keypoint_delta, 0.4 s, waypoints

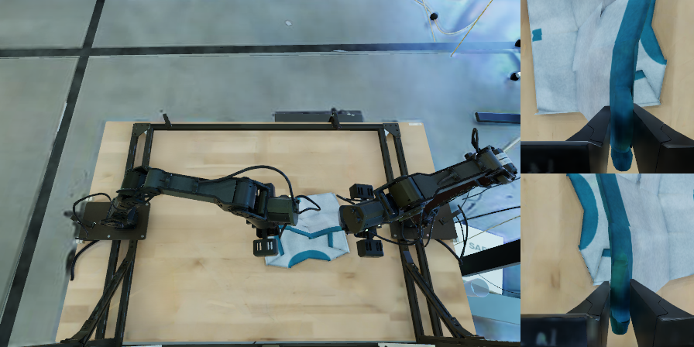R 262 862 231, -23 97 0, -1 -1 100, 12. L 39 868 235, 30 95 2, 3 1 -100, 12. Camera 1049, 1 91 41, 100 -1 0

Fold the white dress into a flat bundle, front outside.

R502507496500500512500500488 L502507491500501512500501489
